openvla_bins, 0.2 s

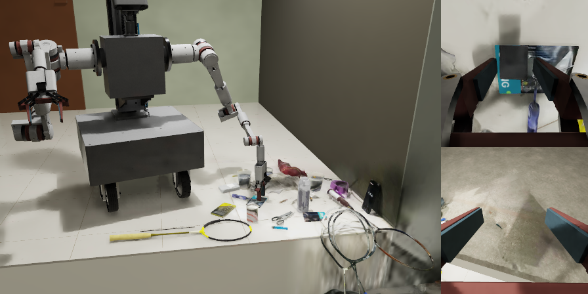R -527 -74 1173, 30 84 -45, -92 13 -37, 78. L 217 263 2067, 5 95 32, -43 31 -85, 50. Base. Camera 977, 0 -94 -34

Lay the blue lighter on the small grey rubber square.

128 128 128 128 128 128 255 127 122 124 128 129 128 170 128 128 128
